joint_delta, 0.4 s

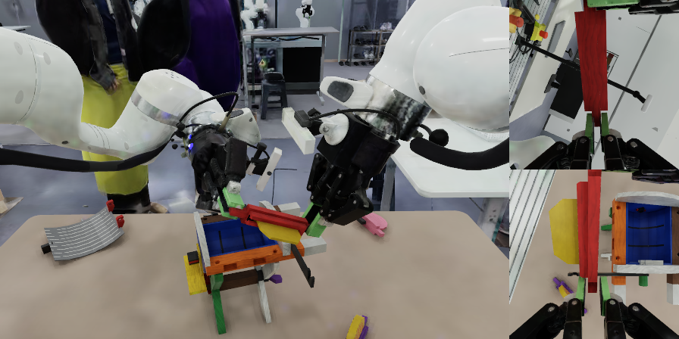R joints 80 -34 -43 -134 -2 125 -68, 375 -94 253, -3 46 -88, 95 30 12, 20. L joints -12 31 -16 -80 -53 52 8, 343 20 303, -95 -29 -12, 3 -46 89, 10. Camera -90 -28 567, 90 3 -44, 3 -100 -2

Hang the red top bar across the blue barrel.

R486481513525494456506501 L500500500500500500500490
